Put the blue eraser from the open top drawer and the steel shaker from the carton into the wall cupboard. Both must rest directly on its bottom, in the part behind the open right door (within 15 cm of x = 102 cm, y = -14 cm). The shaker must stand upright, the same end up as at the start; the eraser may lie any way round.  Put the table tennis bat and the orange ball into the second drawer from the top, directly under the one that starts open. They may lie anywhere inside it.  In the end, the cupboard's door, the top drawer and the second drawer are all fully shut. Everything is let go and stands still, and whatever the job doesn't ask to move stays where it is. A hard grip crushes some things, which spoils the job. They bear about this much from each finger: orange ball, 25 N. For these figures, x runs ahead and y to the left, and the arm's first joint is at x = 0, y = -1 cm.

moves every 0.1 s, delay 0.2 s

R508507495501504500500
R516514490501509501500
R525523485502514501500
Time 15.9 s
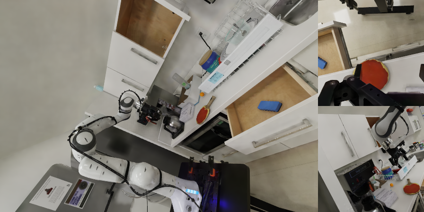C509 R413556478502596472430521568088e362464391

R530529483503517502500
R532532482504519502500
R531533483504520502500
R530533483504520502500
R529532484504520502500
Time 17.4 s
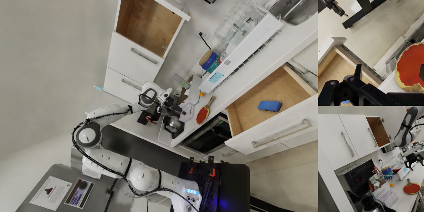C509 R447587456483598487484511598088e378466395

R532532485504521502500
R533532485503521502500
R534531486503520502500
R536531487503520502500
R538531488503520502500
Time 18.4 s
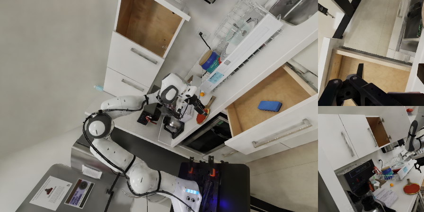C509 R469610440475597504530504595083e397474400

R540532487503520502500
R541532486503520502500
R541532486503520502500
R541533486503520502500
R541533486503520501500
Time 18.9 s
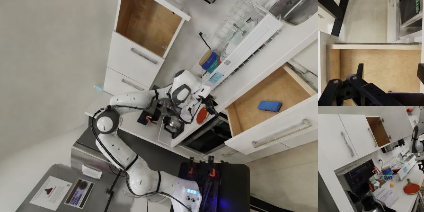C509 R481621433475596513551502586083e409481401

R542533486503521501500
R542533486503521502500
R542533485503521502500
R542533485503520502495
R542533485503520502495
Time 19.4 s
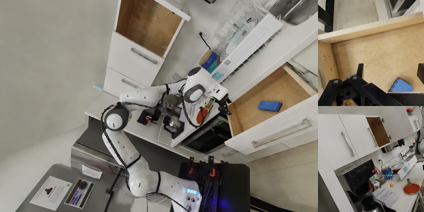C509 R493632426477595522570500572083e419491399

R543533485503520501495
R543533485503520501500
R543533485503520501500
R542532485504520502500
R534524491503515501500
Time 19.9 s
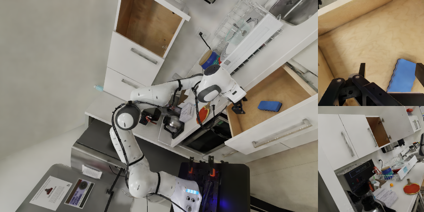C509 R505643418481593530584500554077e429501397

R531522492503514501500
R527518495503513501500
R526516497503512501500
R523514497503511501500
R521512498503509501500
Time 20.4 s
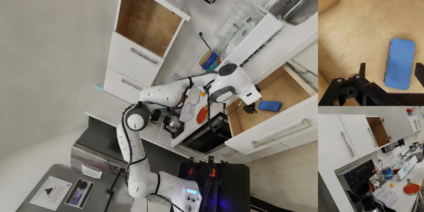C509 R514651413485593534591500540077e435511394

R518510499503508501500
R516508500503507501500
R515506500503507501500
R514506500503507501500
R513505500503507501500
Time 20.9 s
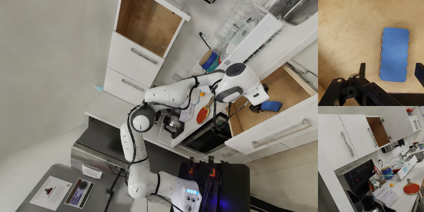C509 R518655411487592536594500534077e437516392

R511504501503506501500
R509503502503504501500
R508501504502503501500
R507500504502503501500
R506499505502503501500
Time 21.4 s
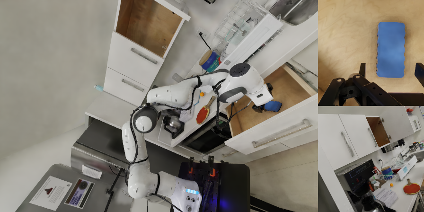C509 R520657410488592537595500530077e438518392

R505499504502503501500
R504499504502502501500
R503499503502502501500
R502499502
hold
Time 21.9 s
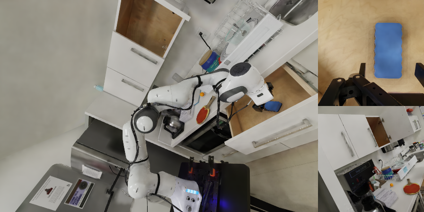C509 R521657411488592538596500528077e438519392

hold
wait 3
R501509500
R502518499
R503528500
R503534501500501500500
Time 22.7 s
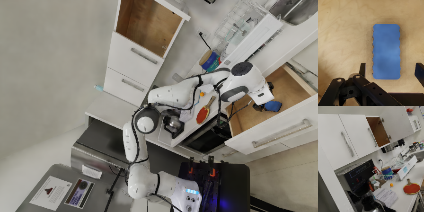C509 R522658411488591539596501527077e439521391

R504534501
R505532501
R506522500
R507512499
R507505499499500497500
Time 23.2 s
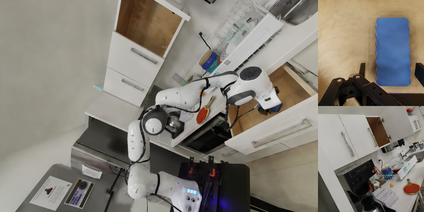C509 R520669412486591540596503527077e441528391

R507501499499500497500
R506500499
R505501498
R503501498499500498460
R501502499500500499460
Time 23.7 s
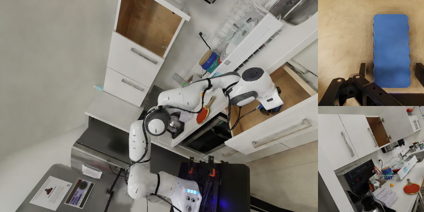C509 R522670412488591539596501526077e441530391

R500501499500500499460
R499501500500499499460
R499500500500499500460
R498501500500499500460
R496489497500499500460
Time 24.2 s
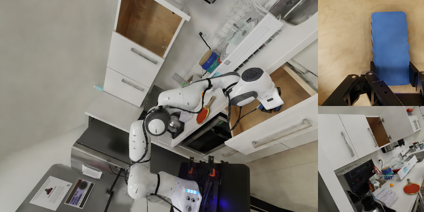C509 R523670411489591539597500526049e441530391

R495477493500499500460
R492455488
R488435483
R484419482500500501490
R481433487
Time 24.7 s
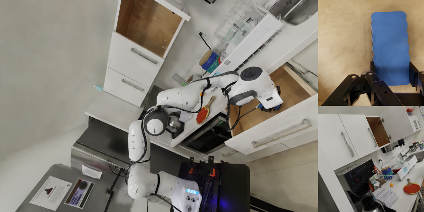C509 R524664410491592539597499526049e440525390

R476431489500500503490
R474430495500502503490
R474424500500504504490
R476418510500508504490
R477415518500511504490
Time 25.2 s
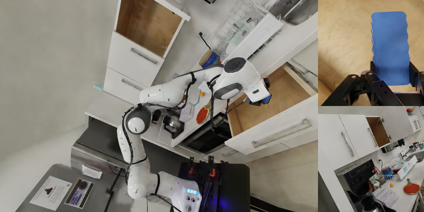C509 R523641407493591541597497524049e433508389

R478418528500513504490
R478422535501515504490
R479427540502517504490
R481430542502518504490
R483432541502519503490
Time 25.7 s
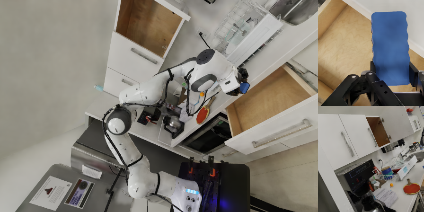C509 R522613418499590544599497509049e422491391

R486433541502519503490
R487433541503519502490
R488434540503518502490
R489434540504518501490
R490435539505518501490
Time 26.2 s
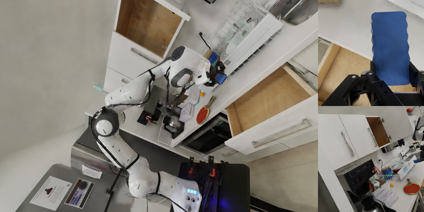C509 R522589436507588547599498489049e410481394

R490435539505517501490
R490436540506516500490
R491436540506515500490
R491436540507515500490
R492436541507514499490
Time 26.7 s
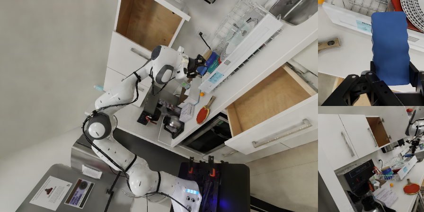C509 R522565453518584551596497471049e399474396

R494435541508513499490
R496435542508512498490
R497435542508512498490
R498435542509511497490
R498436542509511497490
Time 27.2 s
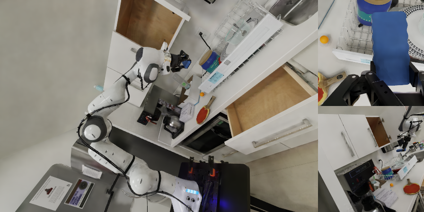C509 R521542470529577557591497458049e392471396

R499436542509510497490
R500436542509510497490
R501436542509510496490
R501436543509510496490
R505441545509509497490
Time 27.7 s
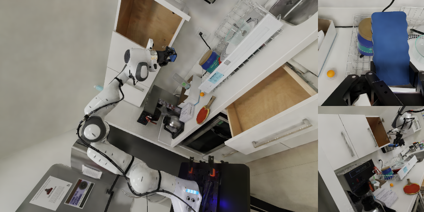C509 R521518487540567563585498448049e389470398

R509447546509508497490
R516459545507507498490
R522471544506506498490
R528482544504505498490
R532488544504505499490
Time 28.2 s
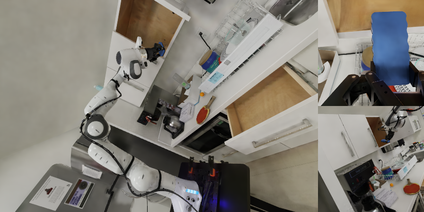C509 R522499503548558566581499442049e391472403

R535493545503504499490
R537496545502503499490
R537498544502503499490
R534499540
R528498533
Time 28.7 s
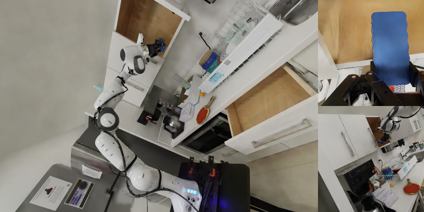C509 R532498517551554567580500439049e401480412

R523500528
R519500523
R515501520
R512501518
R509500515
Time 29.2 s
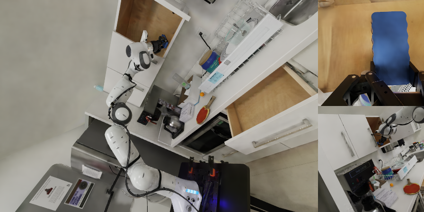C509 R540500526551553568579501439049e410491420

R506499512
R503500508
R501502506499501500490
R500505504
R499506504e496502508
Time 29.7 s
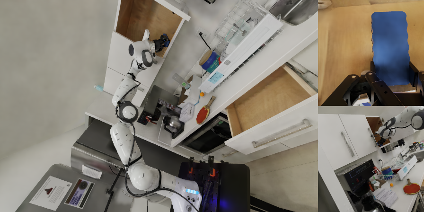C509 R543502529552552568579501439049e414497423

R499506503e496502508
R499505504
R498505504
R498505504
R498505504
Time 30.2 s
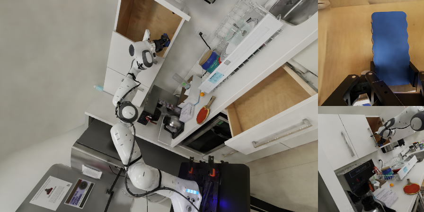C509 R543502529552552567579501438049e413497424

R498505504
R498505503
R498505503
R498505503
R498505503
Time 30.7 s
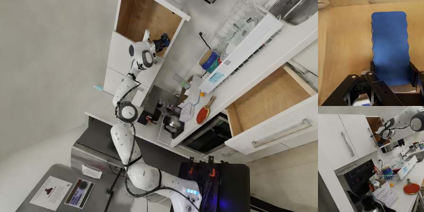C509 R543502529553552567578500438049e413497425

R498505503
R498505503499500501514
R498505503
R498504503
R498503502500500501495
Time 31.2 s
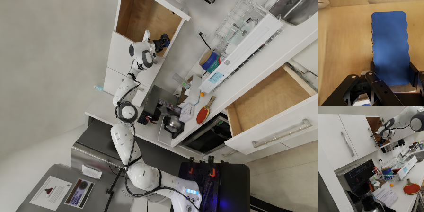C509 R543503530553553567578500438054e413497425

R501500502500500500487
R503501503500500500487
R505505504
R507508506
R506508505
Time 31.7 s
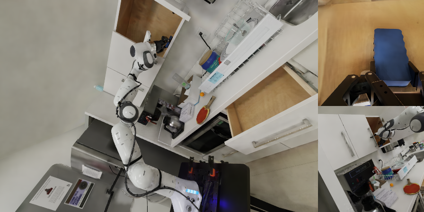C509 R543504531553553567579499439050e413499426

R505508503
R504508501500501502520
R504508499500501502520
R503507499500501502518
R502507499500501502509
